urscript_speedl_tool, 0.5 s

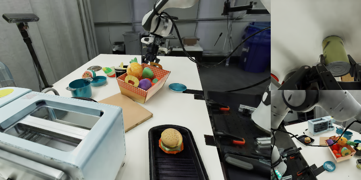R 63 388 943, -29 89 -34, 75 -1 -66, 42. Camera 431, -2 49 87, 100 4 0

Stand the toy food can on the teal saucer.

speedl(in_tool([-0.001, 0.002, -0.005, 0.00, 0.00, 0.01]), a=5)
rq_move(252)
